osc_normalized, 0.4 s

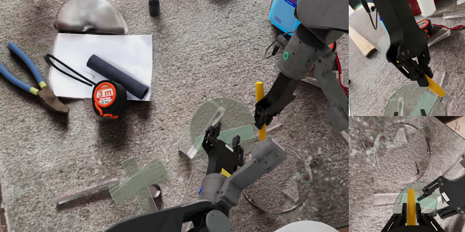R 307 -215 76, -23 42 -88, -4 90 44, 15. L 324 -145 38, 62 -55 -56, -78 -44 -44, 41. Camera 126 80 1050, 27 -14 -95, -47 -88 0

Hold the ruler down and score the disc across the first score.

[-0.191, -0.017, -0.044, -0.068, 0.346, -0.257, 1.00, 0.003, 0.003, 0.009, 0.154, 0.183, -0.205, -0.19]
